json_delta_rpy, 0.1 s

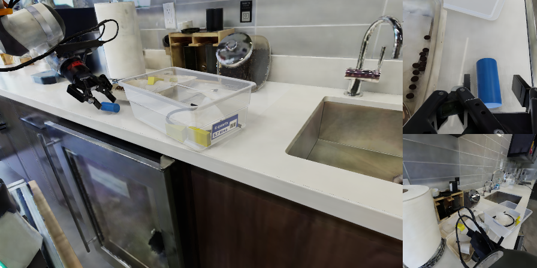R 363 290 32, 23 -71 -67, -95 -31 0, 55. Camera 79 -456 273, 60 65 -46, 71 -70 -6

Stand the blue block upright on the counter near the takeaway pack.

{"arm": {"position": {"x": 0.2, "y": -0.2, "z": -0.3}}}
